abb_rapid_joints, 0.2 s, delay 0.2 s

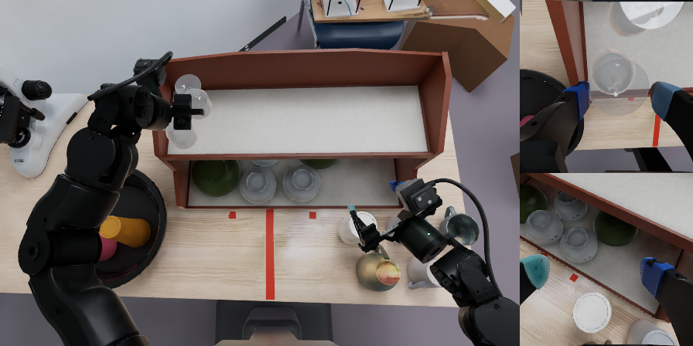R joints -37 65 16 119 53 13 -13, 273 -189 247, 70 39 -60, 48 -88 0, 87. L joints -85 -38 64 66 -73 16 81, 421 203 304, 26 -1 -96, -3 -100 0, 52. Camera 150 -3 850, 28 5 -96, 0 -100 -6
T_ROB_R: MoveAbsJ [-37.2,65.0,16.3,119.0,53.4,12.9,-12.9], vmax, fine, tool0;
T_ROB_R: g_MoveTo 86.9;
T_ROB_L: MoveAbsJ [-84.8,-38.2,64.4,65.8,-72.8,16.3,81.5], vmax, fine, tool0;
T_ROB_L: g_MoveTo 52.4;

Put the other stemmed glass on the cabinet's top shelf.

T_ROB_R: g_MoveTo 87.7;
T_ROB_L: MoveAbsJ [-84.5,-38.0,64.7,65.0,-72.9,16.1,80.9], vmax, fine, tool0;
T_ROB_L: g_MoveTo 79.4;
